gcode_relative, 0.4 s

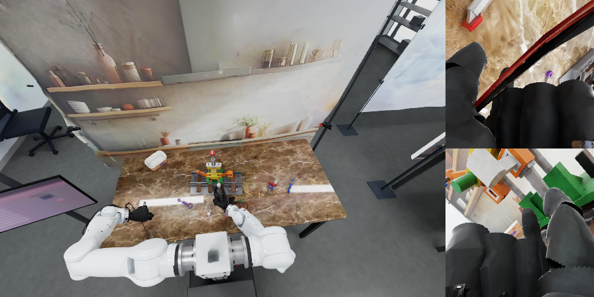R 453 -41 106, 99 -13 -4, -13 -99 -4, 19, tips 12 -129 205, 18 -157 188, -24 -127 100, -12 -128 91, 9 -120 81. L 335 444 66, 28 7 -96, 22 -97 -1, 29, tips -25 125 203, -14 156 194, -28 125 101, -16 123 93, 2 118 87. Camera -116 -40 1262, 62 -4 -79, -9 -100 -2

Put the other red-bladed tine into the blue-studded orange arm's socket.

T1 G91 G1 X0.0 Y0.0 Z0.0 A0.0 B0.0 C0.0 S22.0
T2 G91 G1 X2.7 Y16.4 Z-5.4 A-0.1 B-0.1 C-0.4 S31.0
